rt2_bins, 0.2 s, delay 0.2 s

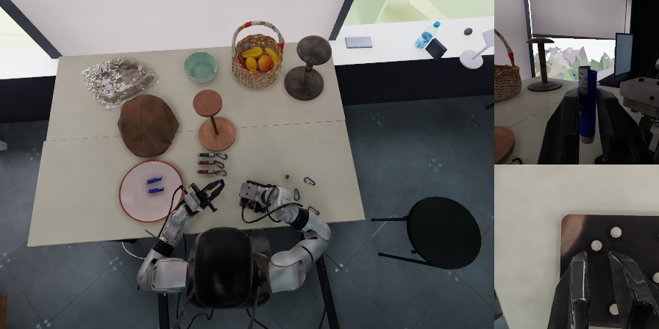R 230 -67 31, 13 48 -87, 96 -27 -1, 17. L 258 35 153, 59 -76 26, -79 -61 -2, 12. Camera 62 -43 989, 30 -1 -95, -1 -100 1

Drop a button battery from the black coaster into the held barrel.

0 129 131 124 127 128 127 199 128 128 128 128 128 128 255
